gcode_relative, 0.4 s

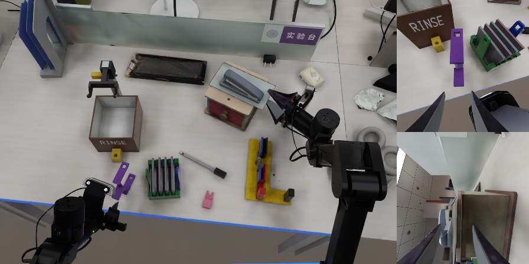R 535 -215 105, 71 70 0, -1 1 -100, 50. L 226 241 85, 66 -24 -72, -35 -94 -1, 41. Camera 1 0 953, 44 0 -90, -1 -100 -1

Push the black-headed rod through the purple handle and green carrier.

T1 G91 G1 X-33.7 Y-15.8 Z0.2 A-3.9 B-1.3 C2.2 S50.0
T2 G91 G1 X0.0 Y0.0 Z0.0 A0.0 B0.0 C0.0 S41.4
